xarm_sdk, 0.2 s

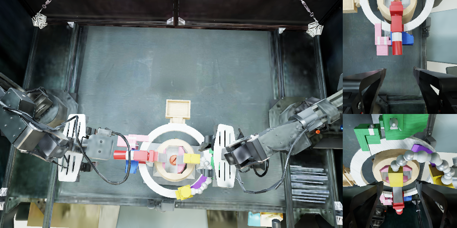R -178 -84 280, -3 41 -91, -100 4 5, 48. L -174 190 323, -1 -33 -94, -100 3 -1, 44. Camera -254 -10 1008, 27 1 -96, 4 -100 0
right.set_servo_cartesian([-177.6, -84.5, 280.1, 176.7, 24.1, -93.9])
right.set_gripper_position(687)
left.set_servo_cartesian([-173.5, 190.3, 323.5, -179.7, -19.2, -91.8])
left.set_gripper_position(630)

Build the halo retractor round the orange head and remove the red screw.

right.set_servo_cartesian([-175.2, -82.2, 265.6, 177.4, 23.2, -93.2])
right.set_gripper_position(694)
left.set_servo_cartesian([-173.5, 190.4, 323.5, -179.7, -19.2, -91.8])
left.set_gripper_position(639)
